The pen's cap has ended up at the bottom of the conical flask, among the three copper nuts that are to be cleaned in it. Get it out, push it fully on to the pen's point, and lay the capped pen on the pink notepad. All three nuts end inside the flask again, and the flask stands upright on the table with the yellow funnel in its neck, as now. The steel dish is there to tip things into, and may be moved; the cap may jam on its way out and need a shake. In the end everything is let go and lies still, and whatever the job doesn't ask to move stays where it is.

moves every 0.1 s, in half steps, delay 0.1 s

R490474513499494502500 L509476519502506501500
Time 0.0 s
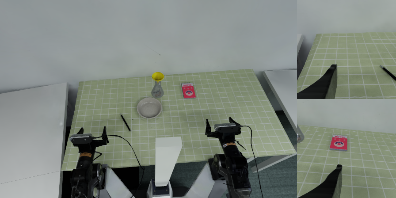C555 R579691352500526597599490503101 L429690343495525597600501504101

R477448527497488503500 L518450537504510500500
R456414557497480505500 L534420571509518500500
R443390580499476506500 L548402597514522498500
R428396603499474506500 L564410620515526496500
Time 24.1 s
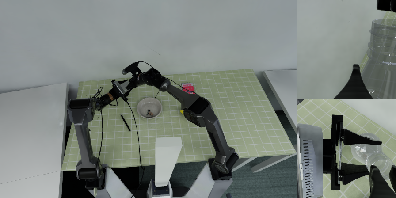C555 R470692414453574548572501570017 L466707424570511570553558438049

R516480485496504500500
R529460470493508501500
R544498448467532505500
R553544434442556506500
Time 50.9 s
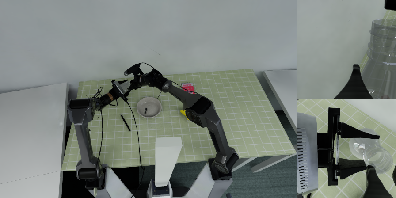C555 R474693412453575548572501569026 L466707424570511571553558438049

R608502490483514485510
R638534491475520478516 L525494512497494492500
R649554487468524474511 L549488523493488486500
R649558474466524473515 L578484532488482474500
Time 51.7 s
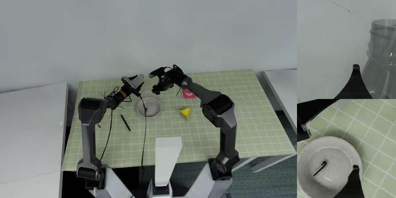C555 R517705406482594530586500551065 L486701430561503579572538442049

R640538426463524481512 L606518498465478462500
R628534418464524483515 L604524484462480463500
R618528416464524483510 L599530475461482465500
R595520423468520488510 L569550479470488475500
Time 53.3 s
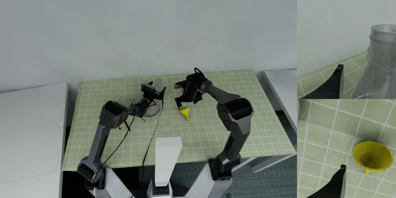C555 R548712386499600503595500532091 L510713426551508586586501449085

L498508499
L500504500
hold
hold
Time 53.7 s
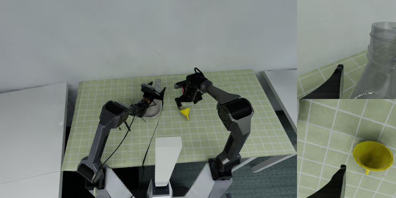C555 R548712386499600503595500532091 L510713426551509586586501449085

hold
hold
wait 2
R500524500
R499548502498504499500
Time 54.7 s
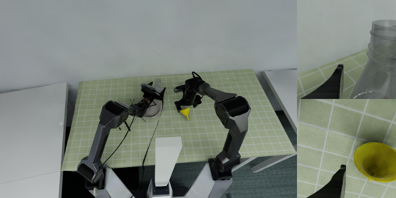C555 R548722385500600501595499530089 L510714426551510586586501449085

R496544509504500502492
R496524509502500501492
R496512509502500501492
R496508509502500501492
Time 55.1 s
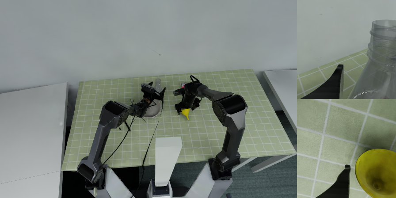C555 R548727385500600501595499530079 L510714426551510586586501449085

R496506509502500501492
R496506509504500502492
R496504509504500502492
R498502508502500501492
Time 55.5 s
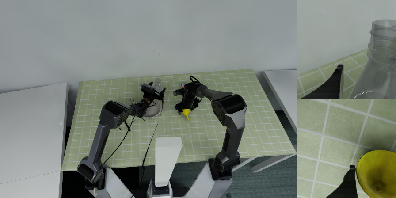C555 R548728386500600502595499530069 L510714426551510586586501449085

R498502504500500500495
R499502502500500500495
R500472500500500500506
R500444500
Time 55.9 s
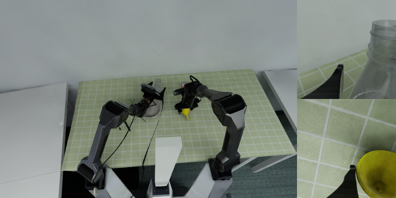C555 R548728386500600502595499530068 L510714426551510586586501449085

R496418529520500500500 L487494476
R492402556537502502500 L471490453
R479404587561500506500 L454478424
R466408612576498511500 L445462409
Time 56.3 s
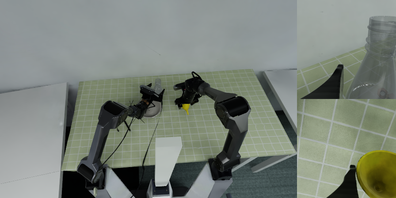C555 R547716393499599517596496528068 L506714420550512586586501449085

R447396614584492519500 L441442402499500502495
R438386601584488523500 L443426403497500503495
R423372577579480530500 L445426404493500506492
R411362560576476535500 L445438404490500507492
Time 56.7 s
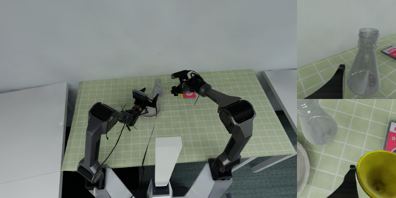C555 R537700412486580559595494531068 L496702405550513586586501449079

R401360534569470536500 L454464415488502508492
R395360513564468538500 L459480426488502508492
R393396517549470532500 L475494453493502506492
R394430528536476523500 L489500475496502505492
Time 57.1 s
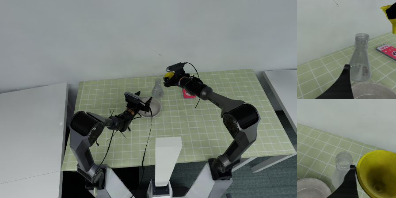C555 R521681417461550578589500545068 L489695393550519585586501449066

R411472540522484515500 L497504488498502504492
R428498546512492508500 L498504490499500502492
R459500532507496503500 L499504493499500502492
R480492515506498501500 L500504491499502502492
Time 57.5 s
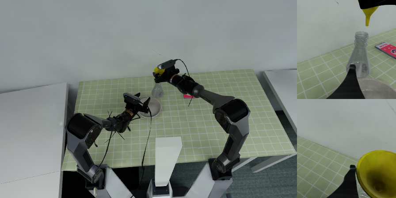C555 R508682424454542578586502550068 L489696392550520585586500449055

R492482503506500501500 L499502493500502500492
R493478501506500501500 L500502496500502500492
R494478499505500503500 L501500498500500500492
R494480499505498503500 L500498500502500501492
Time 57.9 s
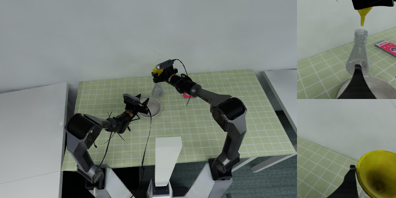C555 R508681425454542578587502550068 L489696392550521584586501449043

R496484500 L500498500502500501492
R498486499 L503498499500500500492
R498488499 L502498501500500500492
R501490498 L500498500500500500494
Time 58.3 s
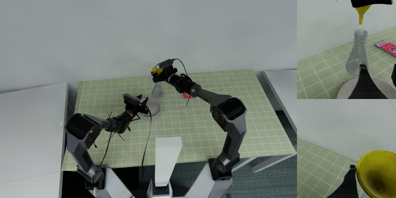C555 R507680425453541578586501551068 L489696391550520584586501449031

R500492500
R500496500
hold
hold
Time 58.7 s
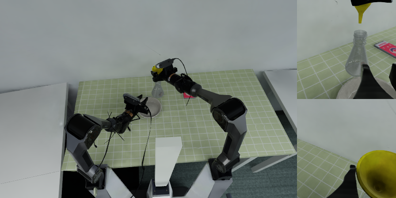C555 R507679425453540578586501551068 L489696391550520584586501449028

hold
R501514498503500497500
R500526496507500494500
R501542494507502494500
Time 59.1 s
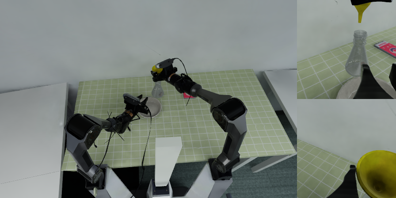C555 R507679425452539579586500551068 L489696391550520584586501449028

R503556495
R502566496
R502570496
R502572496495500496500
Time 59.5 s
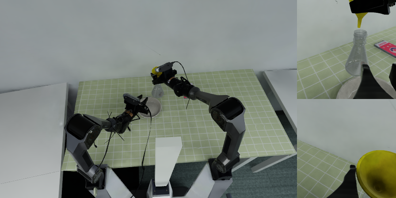C555 R507685424454536581586497551068 L489696391550521584586501449028

R501570498
R502556496
R502540496
R502528496495500497522
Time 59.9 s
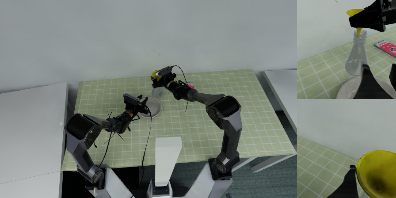C555 R507690424454536581586497551068 L489696391550521584586501449028

R502526496495500497522
R503526497495500497512
R502526496
R503522497
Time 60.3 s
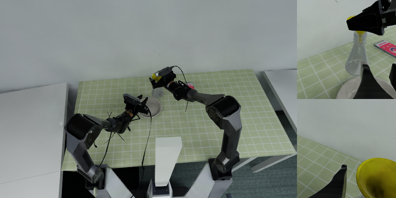C555 R507691424454537581586497551089 L489696391550521584586501449028

R503516497
R522490462 L479518512487490500500
R541468426 L455538526472480503500
R555442385503496495500 L422560530453468502500
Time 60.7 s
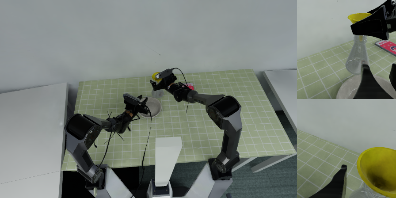C555 R510693419454540579586497551089 L487699392547526584588500452028

R559426362504492491500 L400574531438458500500
R510468392507468457495 L392578514428452493500
R462518430506446426495 L396576496424450487500
R433560458507428404492 L409566473422452482500
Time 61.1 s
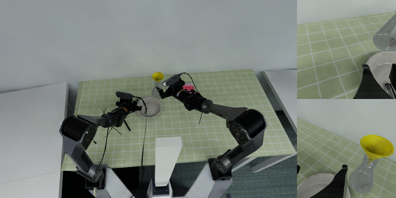C555 R513686401451546574576482562085 L470711395526557578596486478028

R426570470511418399492 L420558459422454477500
R430576479512414398492 L439544441424456474500
R433578482510412397492 L451534429423456471500
R443576485509408400492 L470514418426462466500
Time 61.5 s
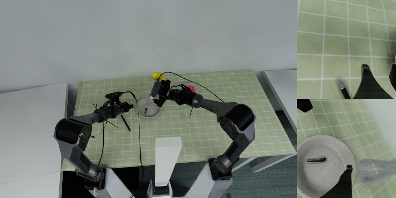C555 R501698397453570554519449584073 L458719387518583553595472512028

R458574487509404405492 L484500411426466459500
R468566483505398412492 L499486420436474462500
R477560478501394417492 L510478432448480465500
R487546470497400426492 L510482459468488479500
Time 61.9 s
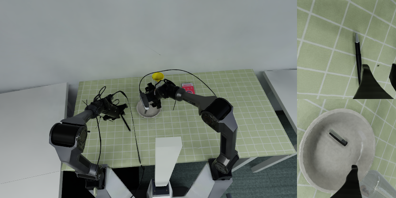C555 R493710396469589534448454572061 L456718373529593524584464540028

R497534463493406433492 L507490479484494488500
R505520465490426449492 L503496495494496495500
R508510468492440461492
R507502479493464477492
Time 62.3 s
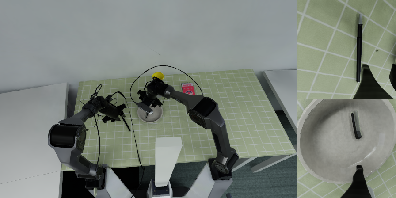C555 R492715391484597520411478539049 L456717371532593519582463544028

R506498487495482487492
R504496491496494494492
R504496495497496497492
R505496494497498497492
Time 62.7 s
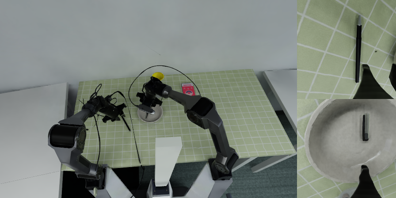C555 R492716390487597518407481533037 L456716371533593519581462545028

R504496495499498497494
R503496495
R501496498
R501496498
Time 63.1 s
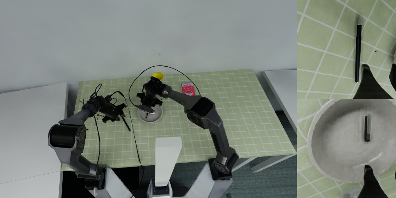C555 R493716390488598517407483533032 L456716371533593519581462545028

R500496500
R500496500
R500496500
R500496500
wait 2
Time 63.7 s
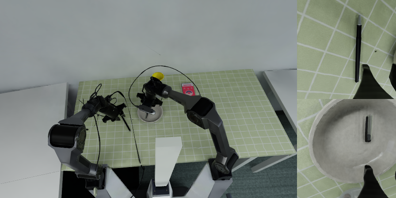C555 R493715390488598518407483532032 L456716371533593519581462545028

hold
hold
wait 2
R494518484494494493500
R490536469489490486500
